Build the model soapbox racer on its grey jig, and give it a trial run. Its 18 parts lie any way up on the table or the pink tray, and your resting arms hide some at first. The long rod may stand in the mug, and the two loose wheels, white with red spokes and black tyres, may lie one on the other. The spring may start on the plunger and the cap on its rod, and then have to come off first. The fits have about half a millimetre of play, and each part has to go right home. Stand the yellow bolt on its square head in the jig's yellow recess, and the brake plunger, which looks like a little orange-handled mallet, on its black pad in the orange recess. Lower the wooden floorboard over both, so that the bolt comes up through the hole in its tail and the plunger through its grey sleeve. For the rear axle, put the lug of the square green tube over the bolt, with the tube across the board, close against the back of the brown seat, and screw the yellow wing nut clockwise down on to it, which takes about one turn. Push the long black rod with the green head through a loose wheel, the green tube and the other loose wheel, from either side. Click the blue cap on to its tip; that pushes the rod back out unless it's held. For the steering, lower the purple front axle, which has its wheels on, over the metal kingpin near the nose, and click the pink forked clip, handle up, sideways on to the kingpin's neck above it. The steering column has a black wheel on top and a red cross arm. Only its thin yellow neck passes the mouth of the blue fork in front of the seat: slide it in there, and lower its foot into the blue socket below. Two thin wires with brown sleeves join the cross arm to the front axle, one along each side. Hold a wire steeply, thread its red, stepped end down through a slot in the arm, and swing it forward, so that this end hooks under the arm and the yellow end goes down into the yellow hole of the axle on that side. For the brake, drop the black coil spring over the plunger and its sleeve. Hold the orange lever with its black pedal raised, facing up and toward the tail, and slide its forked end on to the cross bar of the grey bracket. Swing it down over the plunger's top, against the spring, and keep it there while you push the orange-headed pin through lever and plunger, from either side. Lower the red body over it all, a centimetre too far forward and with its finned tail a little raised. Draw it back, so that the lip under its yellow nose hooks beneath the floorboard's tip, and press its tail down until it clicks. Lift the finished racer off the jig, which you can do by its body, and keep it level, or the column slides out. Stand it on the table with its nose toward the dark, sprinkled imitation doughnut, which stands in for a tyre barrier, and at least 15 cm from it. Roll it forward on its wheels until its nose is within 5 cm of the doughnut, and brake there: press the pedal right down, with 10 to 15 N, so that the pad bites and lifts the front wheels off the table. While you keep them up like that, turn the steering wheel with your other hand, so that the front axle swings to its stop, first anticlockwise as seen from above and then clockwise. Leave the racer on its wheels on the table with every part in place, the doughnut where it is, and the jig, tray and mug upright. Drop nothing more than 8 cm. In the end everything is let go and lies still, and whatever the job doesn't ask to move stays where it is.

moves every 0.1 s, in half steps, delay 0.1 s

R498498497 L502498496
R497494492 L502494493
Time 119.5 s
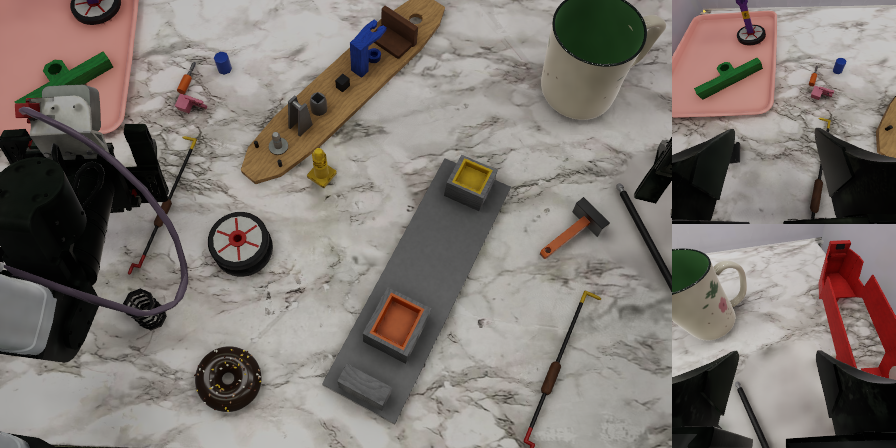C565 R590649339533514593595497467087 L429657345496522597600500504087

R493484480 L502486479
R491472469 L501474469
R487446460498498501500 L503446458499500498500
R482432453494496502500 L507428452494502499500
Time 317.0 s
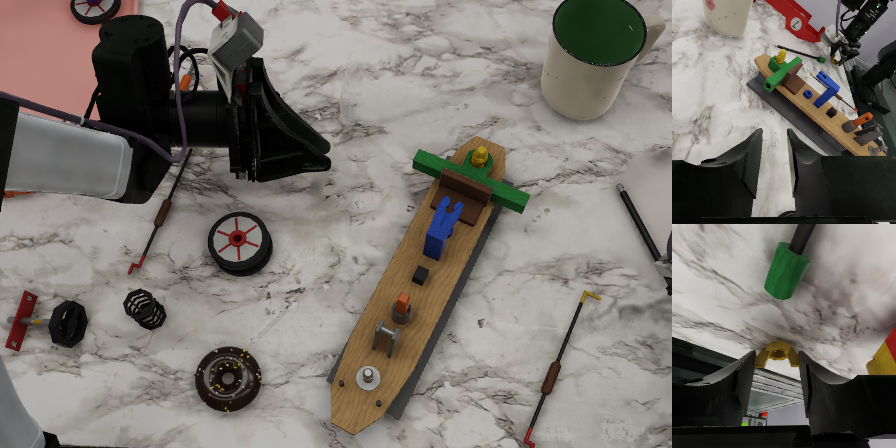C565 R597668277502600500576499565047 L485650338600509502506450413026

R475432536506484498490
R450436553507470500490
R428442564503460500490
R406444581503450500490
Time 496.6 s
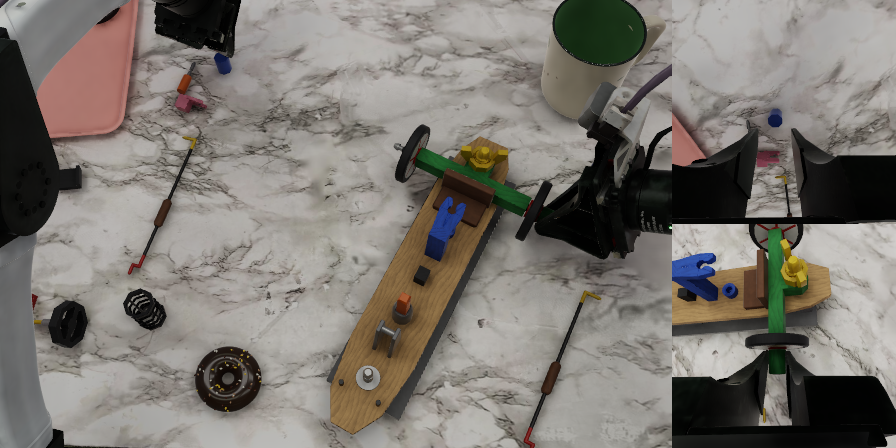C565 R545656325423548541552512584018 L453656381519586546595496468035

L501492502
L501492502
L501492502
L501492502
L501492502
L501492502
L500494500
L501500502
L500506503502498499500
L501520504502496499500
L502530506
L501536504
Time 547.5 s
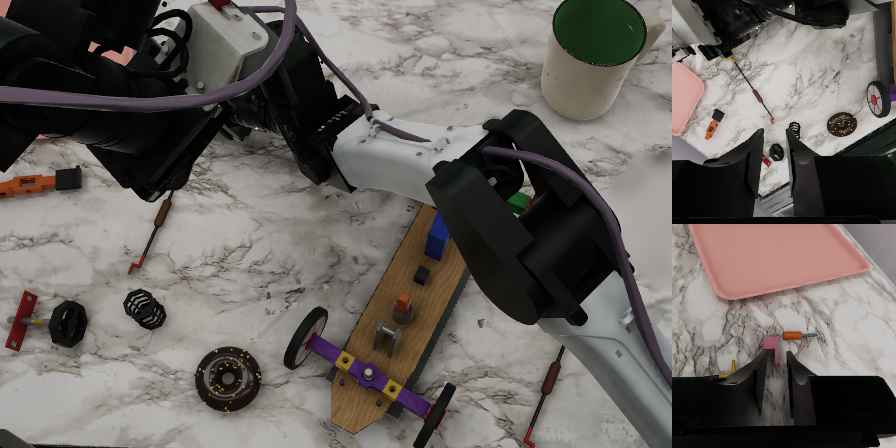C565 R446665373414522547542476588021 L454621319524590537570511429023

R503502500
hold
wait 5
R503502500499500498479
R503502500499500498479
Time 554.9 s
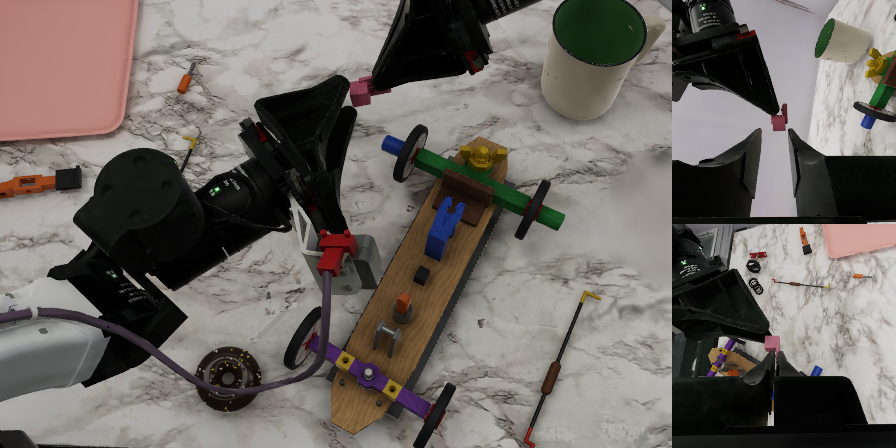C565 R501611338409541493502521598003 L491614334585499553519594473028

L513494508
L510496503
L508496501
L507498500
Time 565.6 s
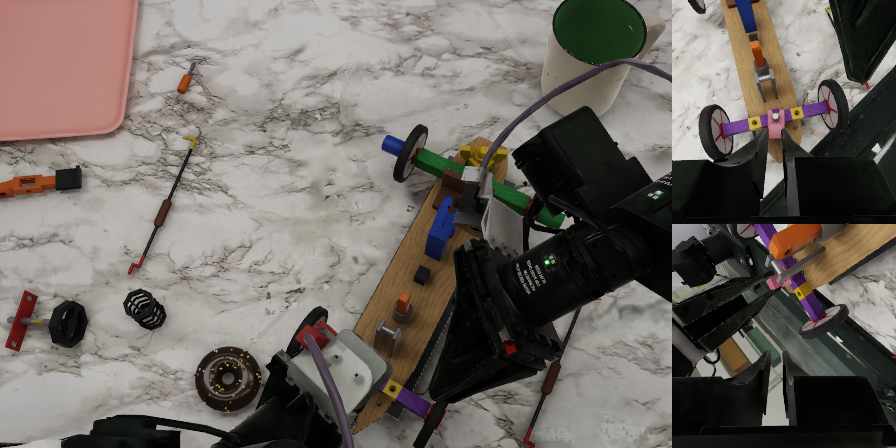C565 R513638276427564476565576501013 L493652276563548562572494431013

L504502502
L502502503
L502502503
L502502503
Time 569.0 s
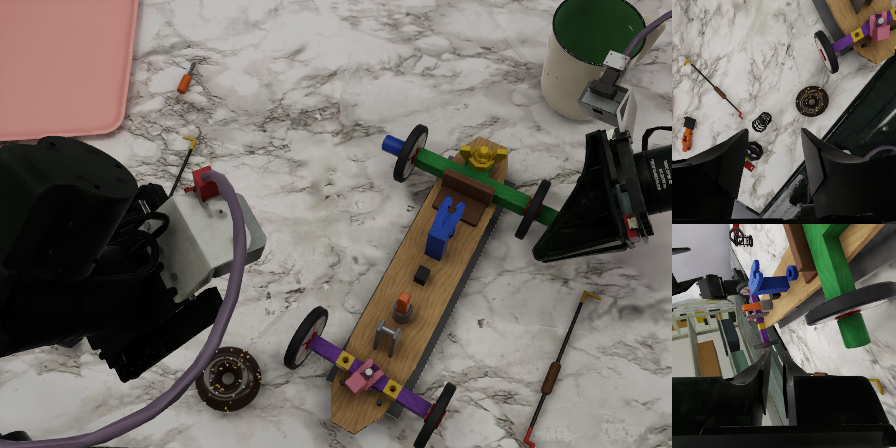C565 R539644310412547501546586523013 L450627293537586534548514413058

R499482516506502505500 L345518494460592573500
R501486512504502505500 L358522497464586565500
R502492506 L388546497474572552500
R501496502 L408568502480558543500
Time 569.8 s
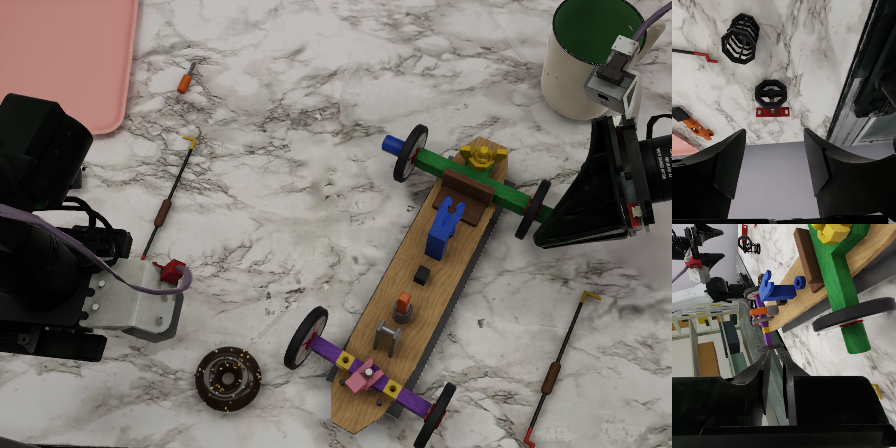C565 R539642313410544504543587525013 L418643298497600496493495400063

L499558518508506501500
L498538514507504502500
L498520507
L496512501
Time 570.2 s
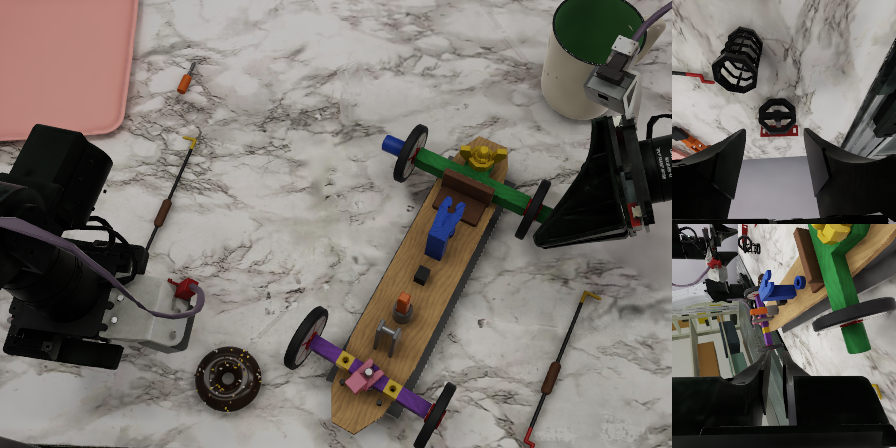C565 R539642313410544504543587525013 L418652301497600499490499401063

L495508494
L494506489
L495506486
L494506485
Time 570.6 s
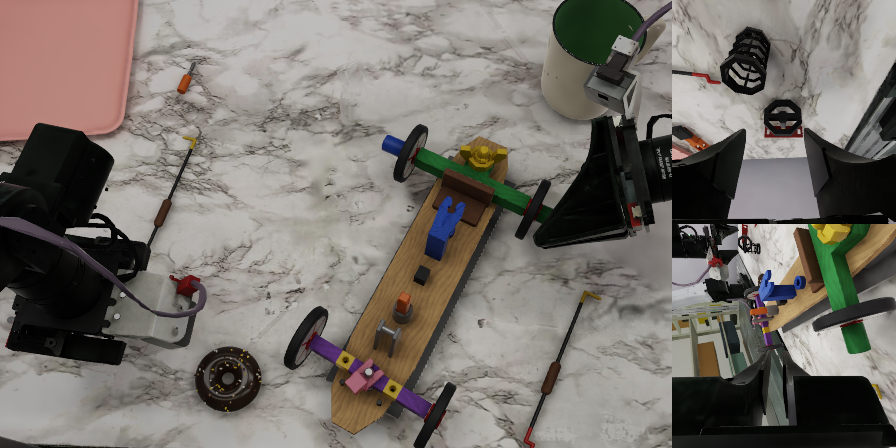C565 R539642313410544504543587525013 L418652302497600501490500400063

L495506486
L496502491
L498500494
L499500496
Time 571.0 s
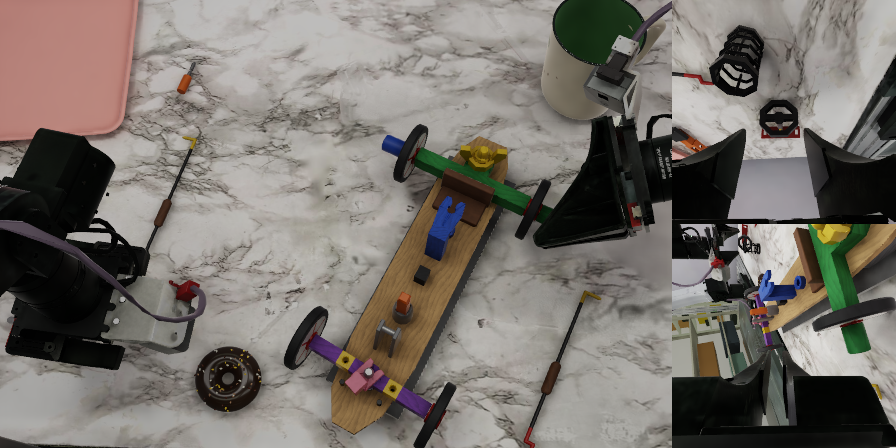C565 R539642313410544504543587525013 L418653301496600500490499401063

L499500496
L499500496
L499500496
L499500496
L499500496
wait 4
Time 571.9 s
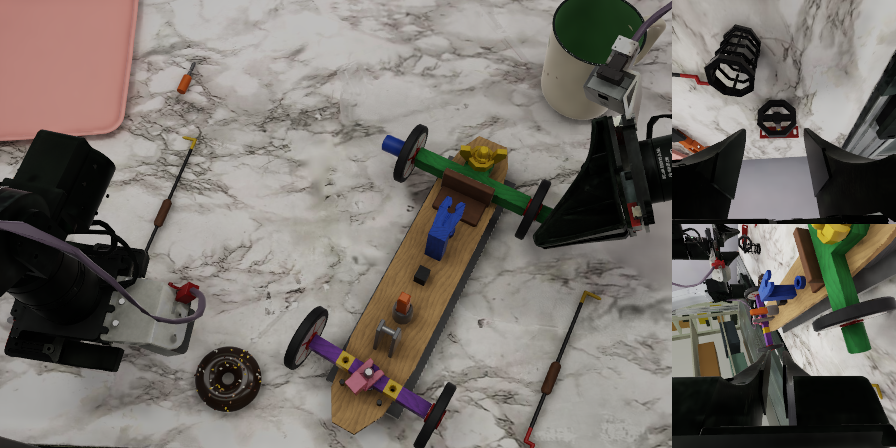C565 R539642313410544504543587525013 L417653300495600499490498401063

hold
L498506501
L496512501
L494524502
L493530508503500498500
L495528514
L495526516
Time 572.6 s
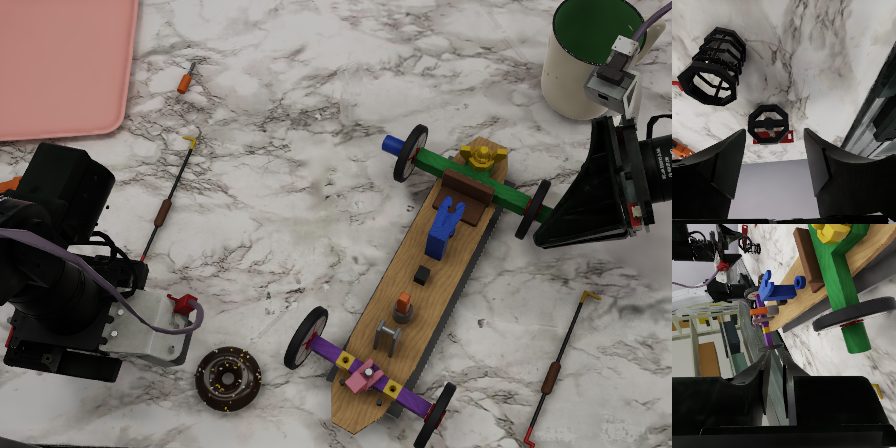C565 R539642313410544504543587525013 L416656298495600497489496401063

L498524517
L499524518
L502520519
L500520517
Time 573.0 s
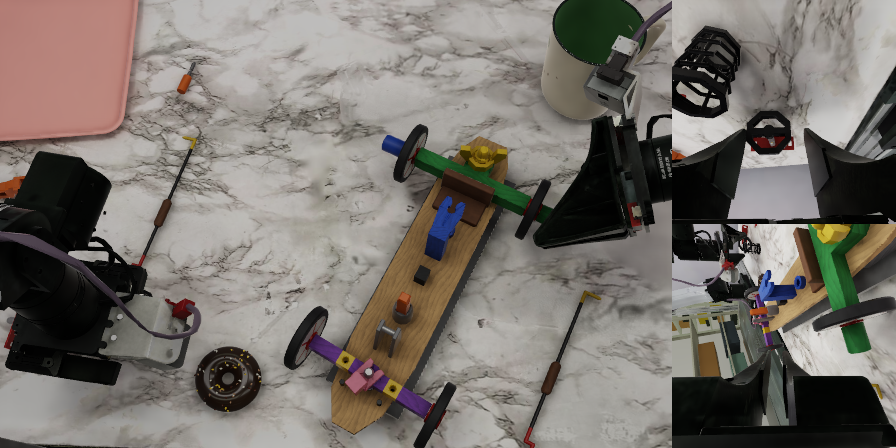C565 R539642313410544504543587525013 L415659298495600496489496401063

L500518517
L500516517
L502512516
L502508516
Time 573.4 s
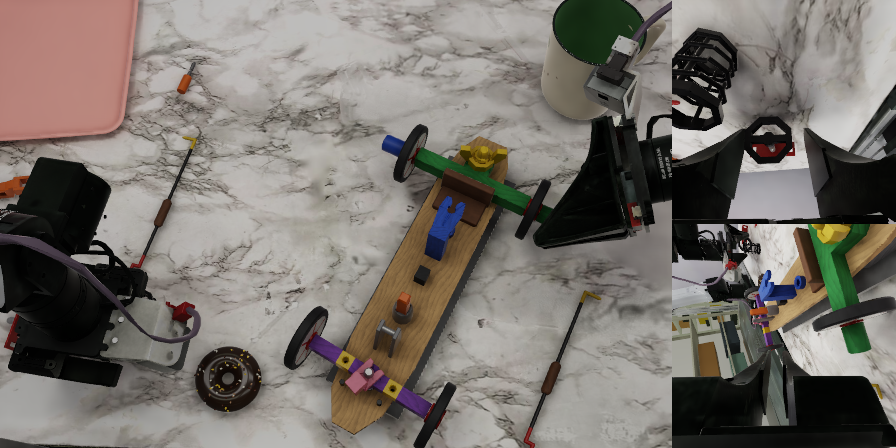C565 R539642313410544504543587525013 L414662298495600497489496401063

L504506515
L502506513
L504504512
L503504510
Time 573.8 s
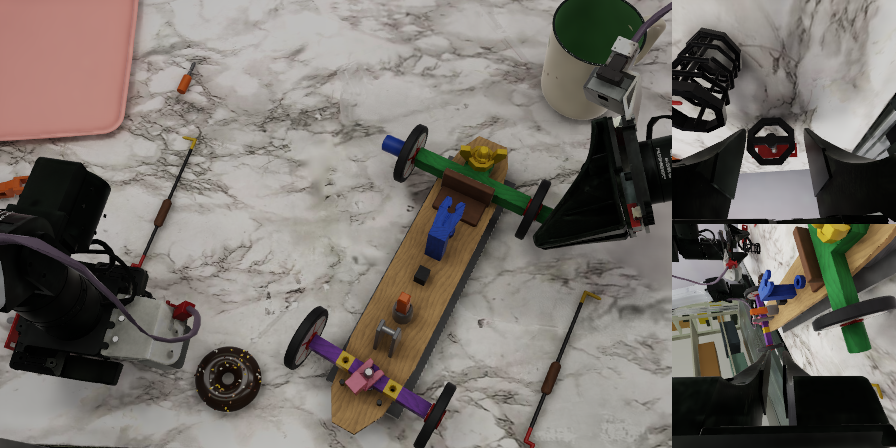C565 R539642312410544504543587525013 L414662299495600498489497401063

L503504510
L503502508
L504502505
hold
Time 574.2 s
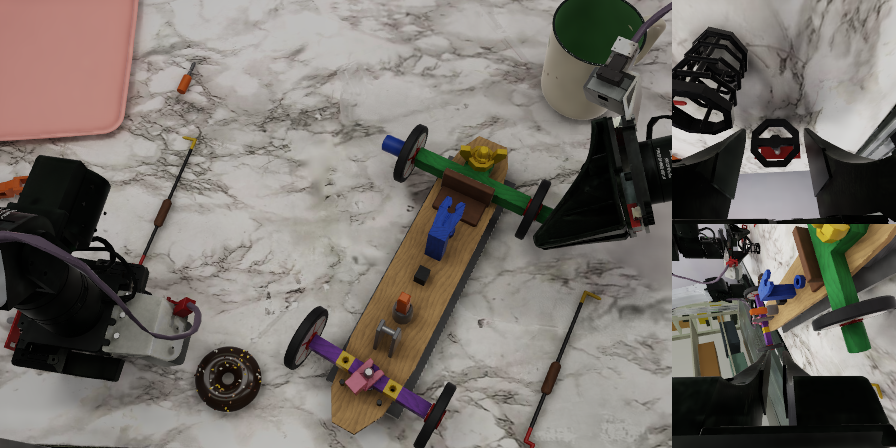C565 R539642312410544504543587525013 L414663300495600499489498401063

hold
L502500499499500498471
L502500499497500500471
L502500499497500500479
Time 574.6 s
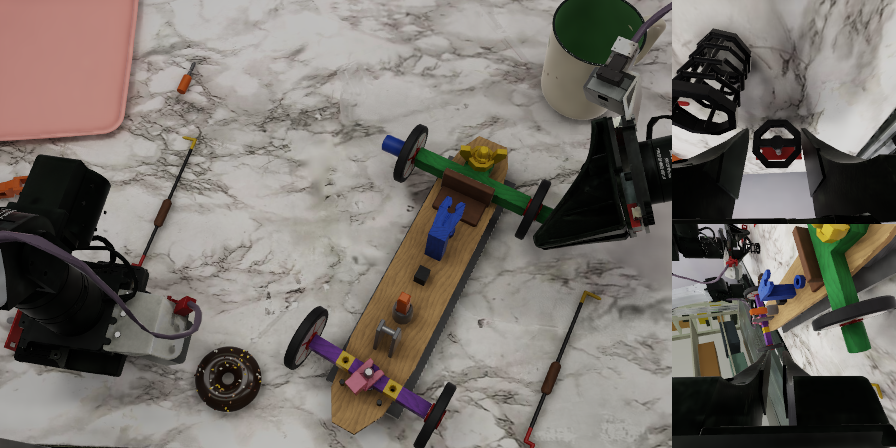C565 R539642312410544504543587525013 L415663300496600499489499401051

L502500499497500500489
L502498499497500500489
L500498500497500500489
hold
hold
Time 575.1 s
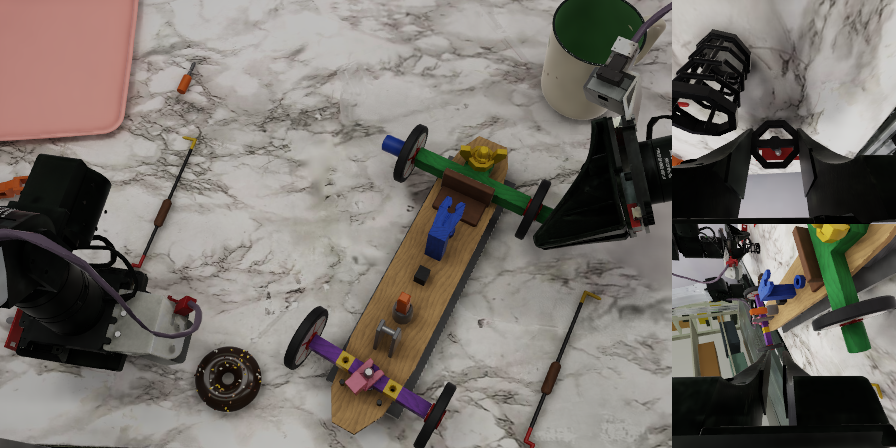C565 R539642312410544504543587525013 L415663300496600498489498401046

hold
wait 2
L502492499
L502484499
L504466499
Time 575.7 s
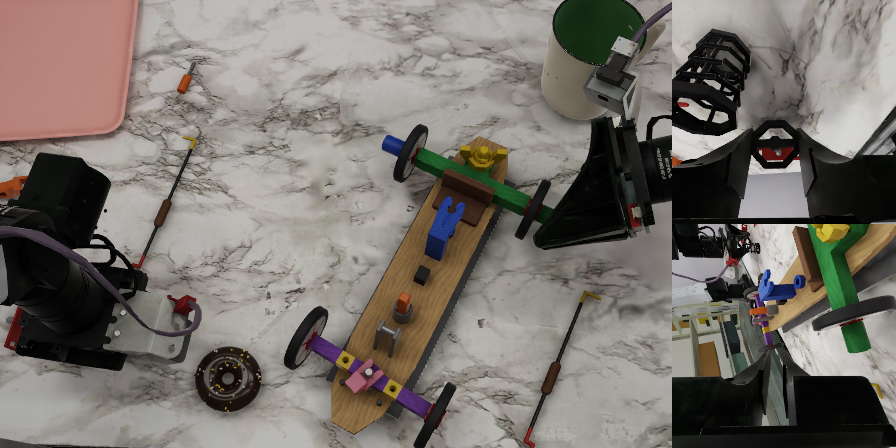C565 R539642312410544504543587525013 L415663300496600498489497401046

L506450501
L514428509508498497490
L523414510509496496490
L541398511510490490490
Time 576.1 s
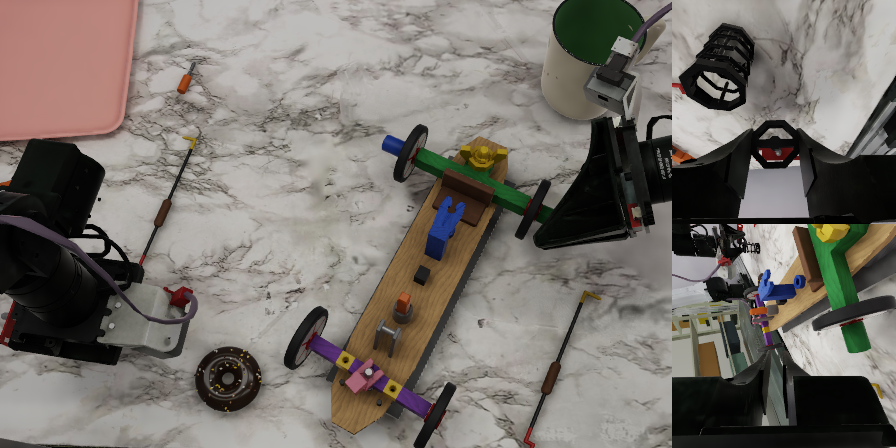C565 R539642312410544504543587525013 L416657301497600497489497401046

L556390511509486486490
L573376510510480480490
L582366508510474477490
L594358509509470473490
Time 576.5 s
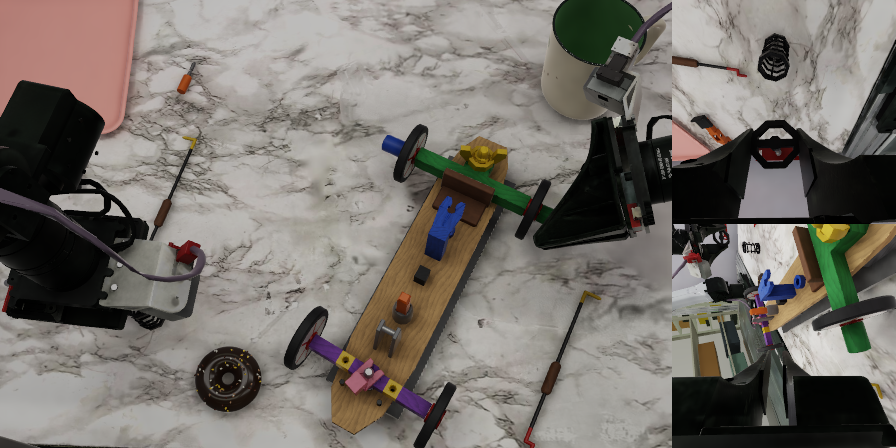C565 R539642312410544504543587525013 L424641305505600503492504400046

L599356508510466470490
L612380513511460462490
L623406517512454456490
L642442525518446444490
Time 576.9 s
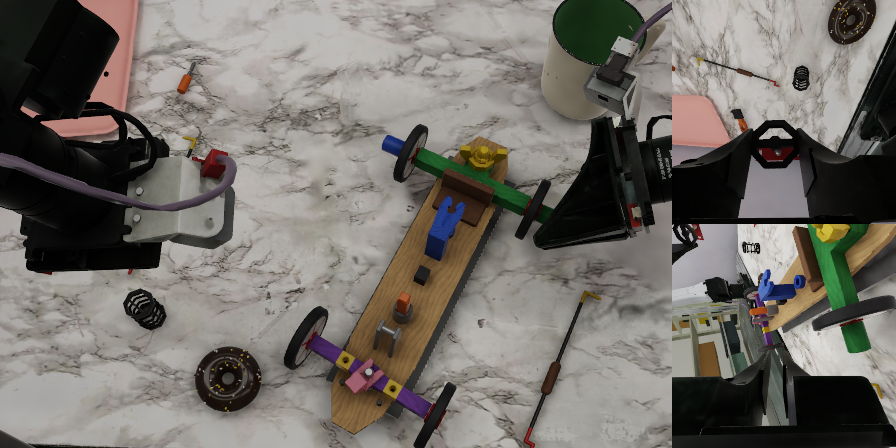C565 R539642312410544504543587525013 L439621309520597513504512401046

L663458543525438434490
L681468564535430421490
L693472577541426411490
L695470586546422408490
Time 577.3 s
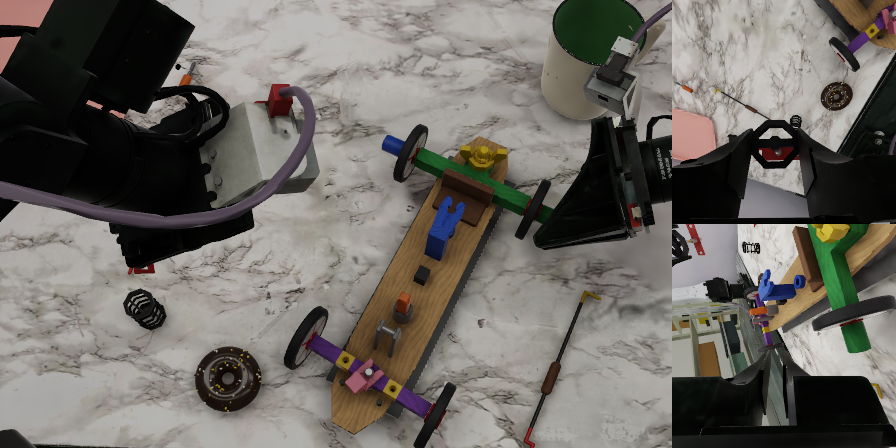C565 R539642312410544504543587525013 L461620309538589525529514405046

L698454596550420404490
L701440604552420403490
L701438606550422404490
L684438601545428411490
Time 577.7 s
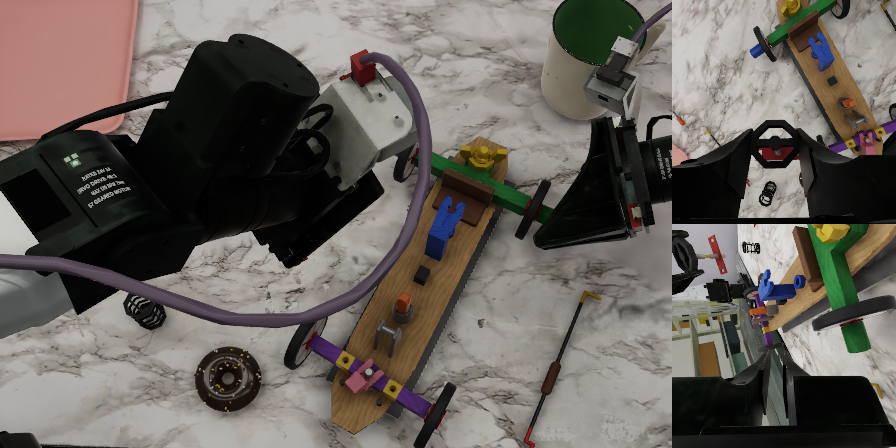C565 R539642312410544504543587525013 L489625314553569550558514420046

L670432592543432415490
L636426580538442424490
L617414569537450429490
L584412554533460437490
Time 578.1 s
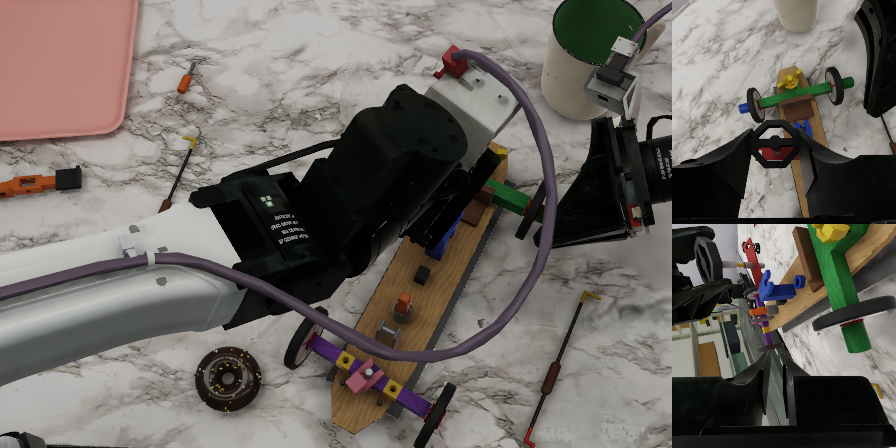C565 R539642312410544504543587525013 L512633323550551570578510438046

L573418533527472439490
L550436517524480449490
L528454514520482457490
L518474507518486464490
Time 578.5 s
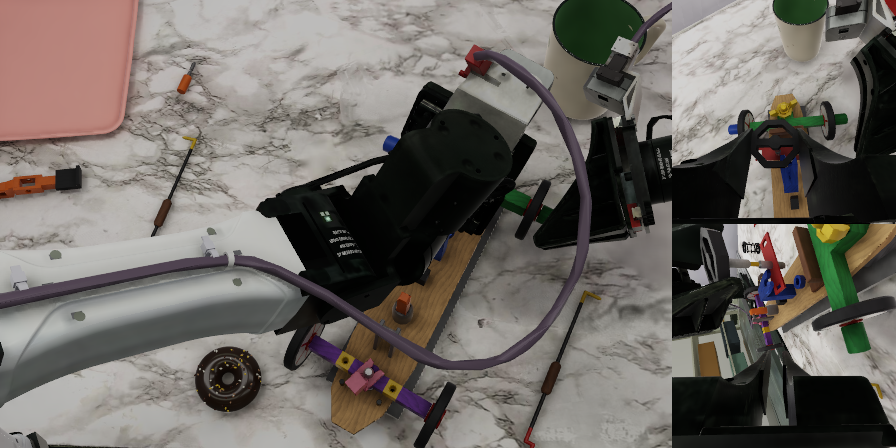C565 R539642312410544504543587525013 L521634326549540578584504445046

L510492500514488469490
L506504498512488473490
L505506496510490477490
L506492498510490477490
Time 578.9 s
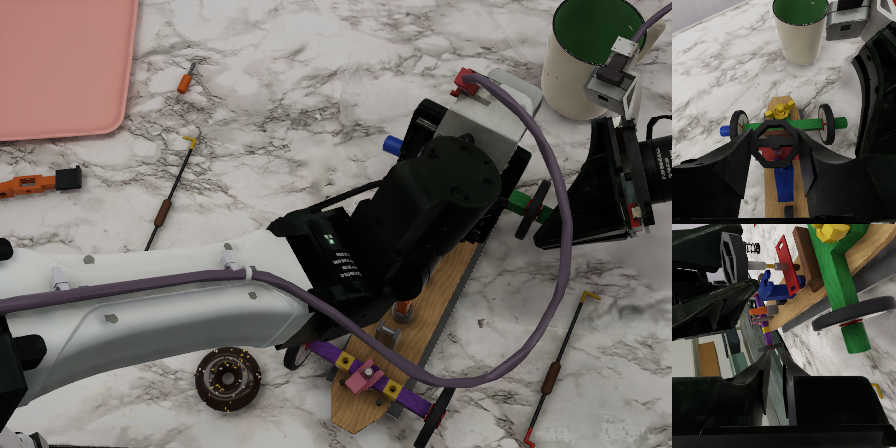C565 R539642312410544504543587525013 L522639326549535579585501447046

L507482500510490477490
L508482501509492478490
L508482501507492480490
L508482501507492480490
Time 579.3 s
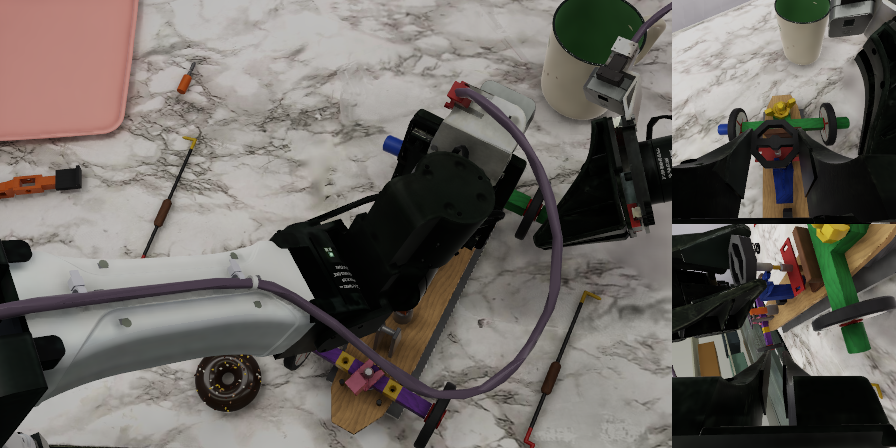C565 R539642312410544504543587525013 L522640326549533581585501448046

L507482500507494482490
L507482500507494482490
L507482500507494482490
L508482501505494484490
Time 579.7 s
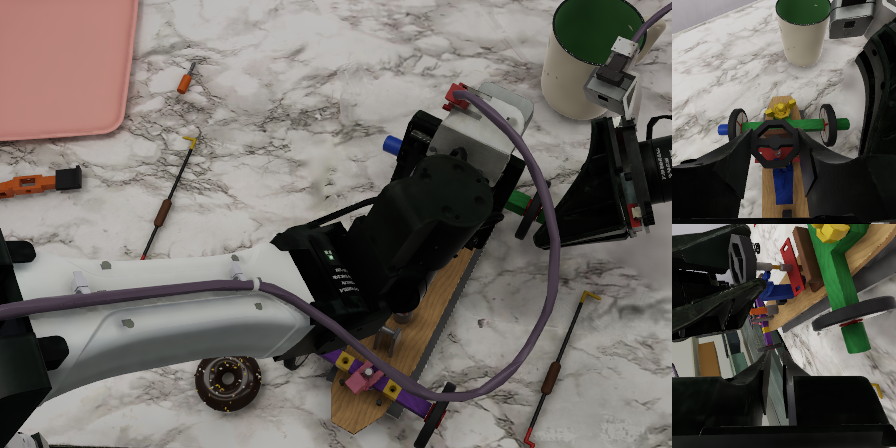C565 R539642312410544504543587525013 L522640326549531582586500449046

L508482501504496485490
L510484503503498488490
L508484501502500489490
L508484501501500492490
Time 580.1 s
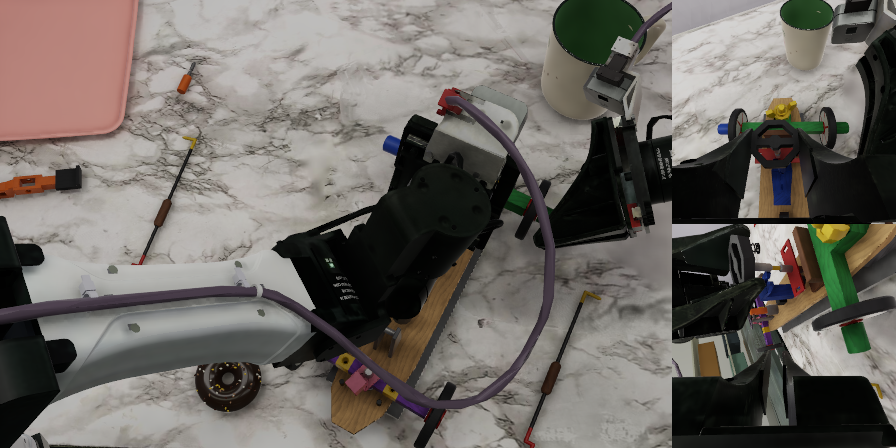C565 R539642312410544504543587525013 L522640326547528583587497451046

L504488499
L500492500
L499494498
L499494498
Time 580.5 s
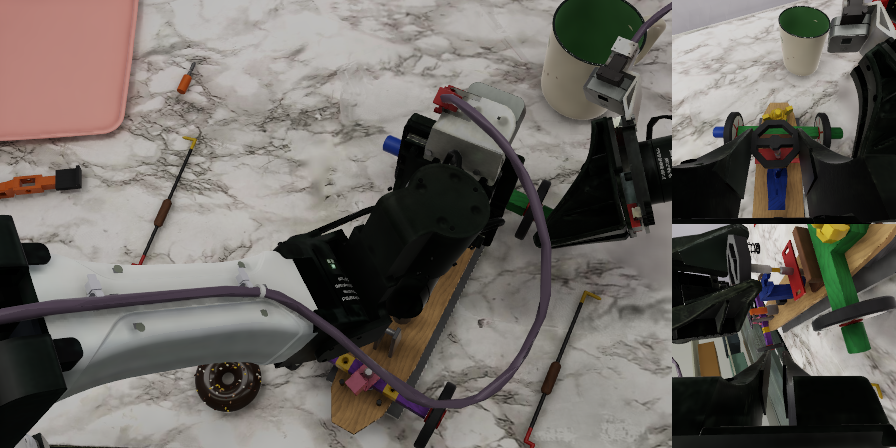C565 R539642312410544504543587525013 L523639326548526584587494452046

L499494498
L499494498
L499494498
L497494500
L498492501
L500492500
L501490502
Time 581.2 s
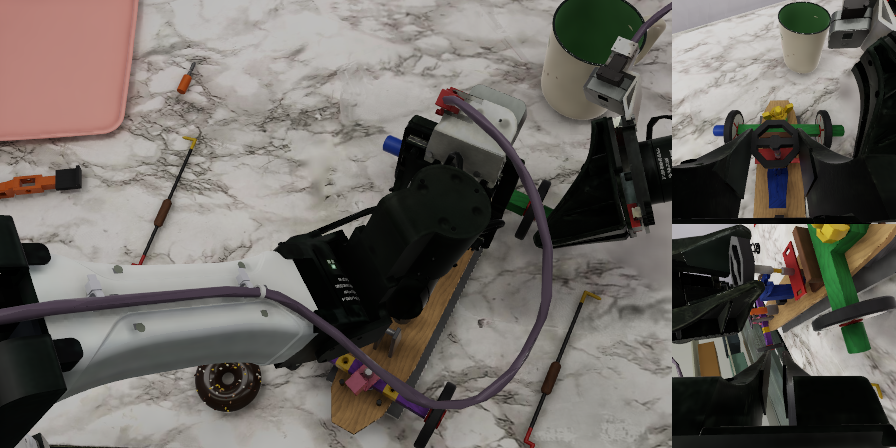C565 R539642312410544504543587525013 L523640326548527583587495451046

L501488502
L501488502
L501488502503500498490
L501486502504500495490
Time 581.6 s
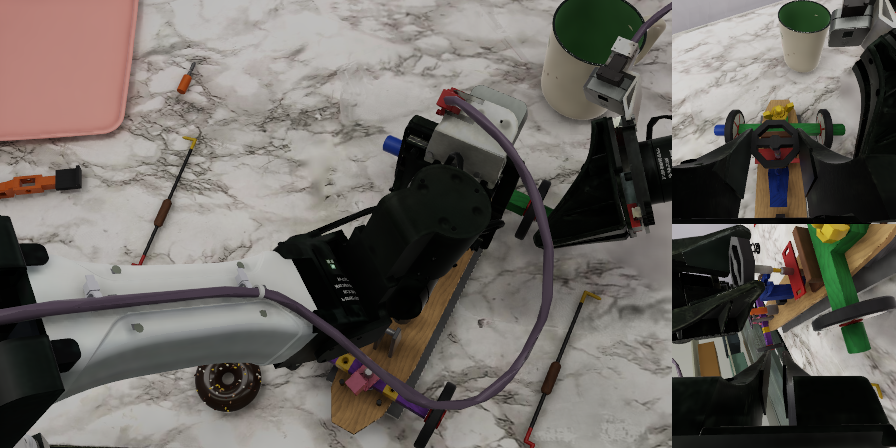C565 R539642312410544504543587525013 L523640326548528583587496451046

L502486499505500494490
L500486497507500492490
L501490494508500491490
L497496492507500492490
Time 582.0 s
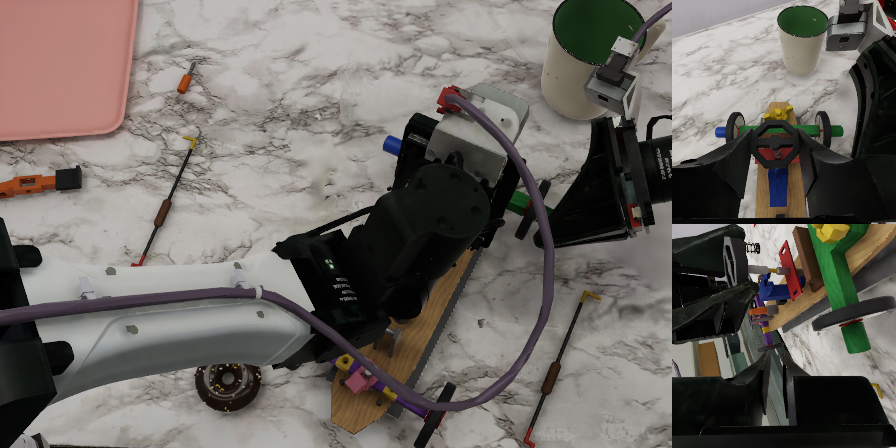C565 R539642312410544504543587525013 L523638326549526583587496450046

L493504490508500494490
L487510490506498495490
L484512489505498496490
L484510489505496496490
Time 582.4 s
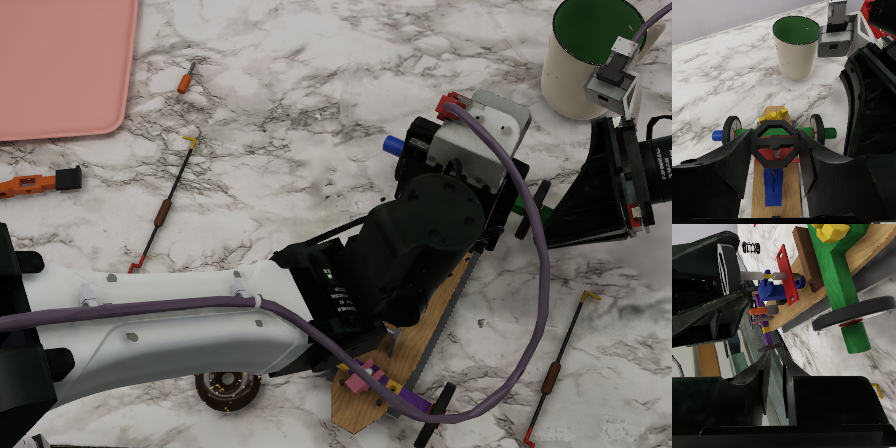C565 R539642312410544504543587525013 L524637324551522583586495449046

L482510493505496496490
L484512495504496499490
L483514498
L484514499
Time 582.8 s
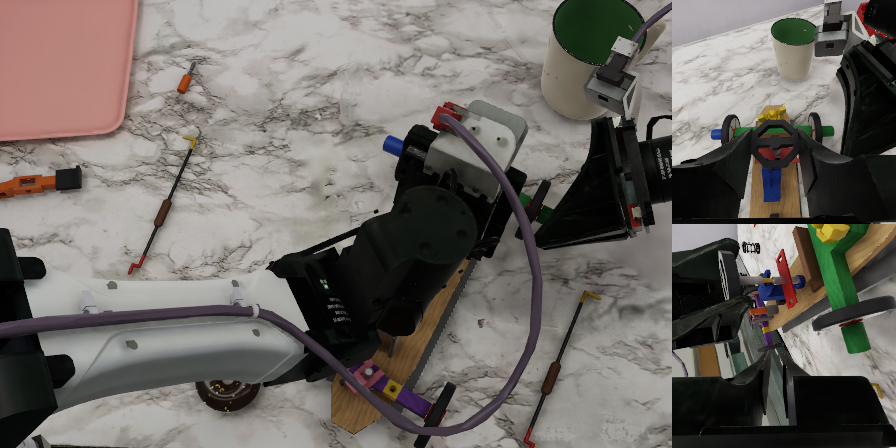C565 R539642312410544504543587525013 L524637323552520583585494448046

L484514499
L484516499
L484516499
L487514500
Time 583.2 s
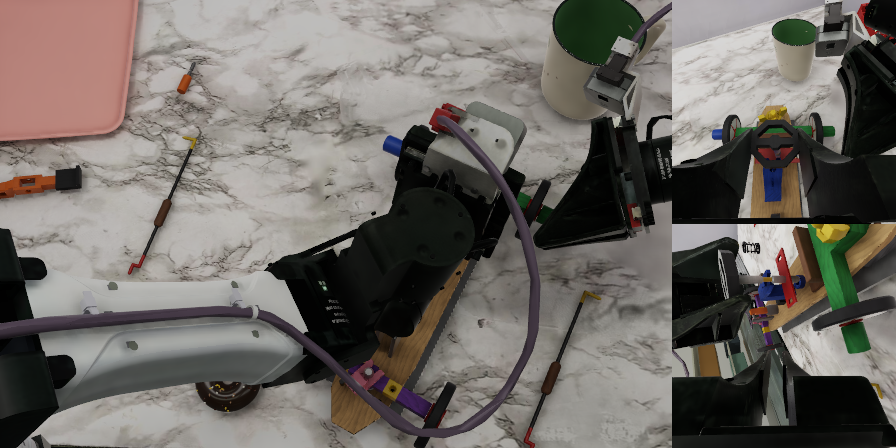C565 R539642312410544504543587525013 L523638323551520583586495449046

L493506500
hold
hold
hold
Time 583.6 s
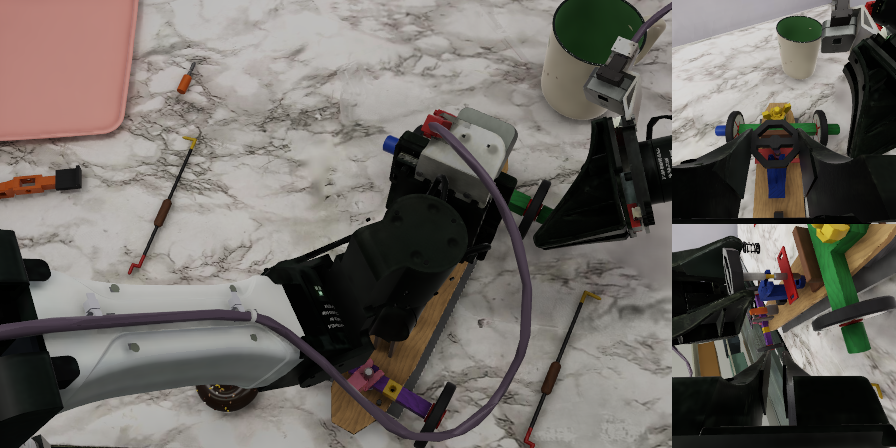C565 R539642312410544504543587525013 L522639323550519584586495450046

L499504498
L499506498
L499504498
L502502499
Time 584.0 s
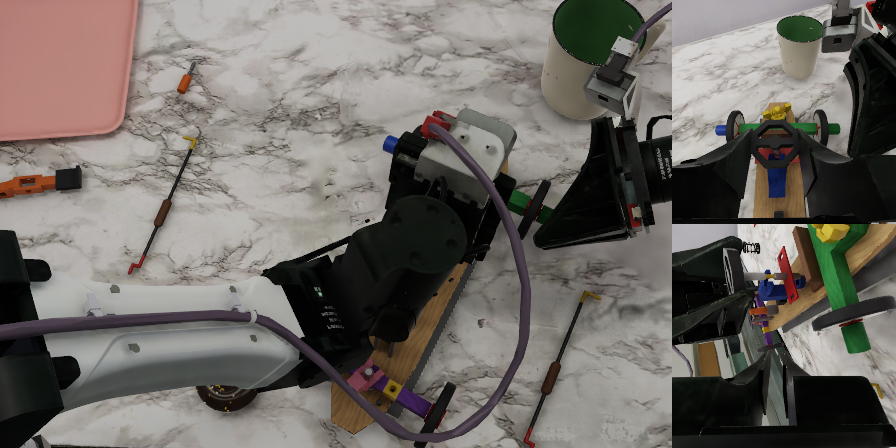C565 R539642312410544504543587525013 L522639323550519584586495450046

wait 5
L500500500
L498500497
L496500495
L494502492
L493502490
L490500490
L490496490
